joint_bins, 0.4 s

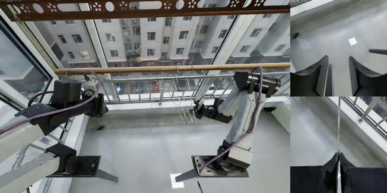R joints -21 142 41 47 -55 -55, 358 -318 -129, 61 64 -47, 75 -65 10, 3. L joints -21 45 28 -23 4 -4, 227 207 119, 69 -33 -65, -36 -93 10, 39. Camera -80 -3 587, 63 1 -78, 0 -100 -1

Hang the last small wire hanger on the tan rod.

128 128 128 129 129 129 0 88 226 128 218 94 105 118
